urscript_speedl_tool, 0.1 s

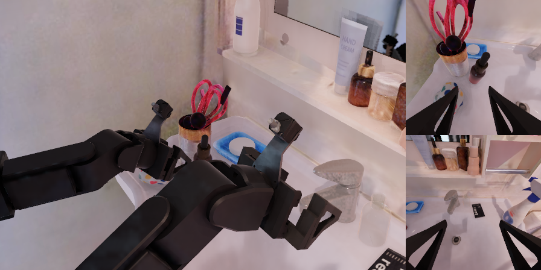R 138 404 506, 78 39 48, 53 -3 -85, 99. L -53 546 807, 60 51 62, 72 0 -70, 56. Camera 636, 0 52 85, 100 0 0

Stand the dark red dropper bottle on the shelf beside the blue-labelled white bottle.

speedl(in_tool([0.000, 0.000, 0.000, 0.00, 0.00, 0.00]), a=5) # right
rq_move(2) # right
speedl(in_tool([-0.003, 0.044, 0.003, -0.07, 0.05, 0.16]), a=5) # left
rq_move(112) # left
